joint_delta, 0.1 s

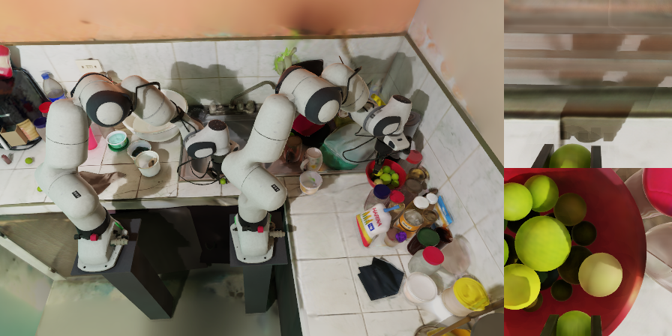R joints -48 23 -20 -114 0 132 51, 204 -862 130, -16 0 -99, -87 46 14, 24. L joints -42 28 -19 -126 16 151 -73, 251 -179 29, -2 -1 -100, 1 -100 1, 28. Camera -599 -267 1189, 62 -3 -78, -5 -100 0

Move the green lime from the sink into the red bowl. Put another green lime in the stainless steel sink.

R488606500605536445554476 L483518515521518497486472
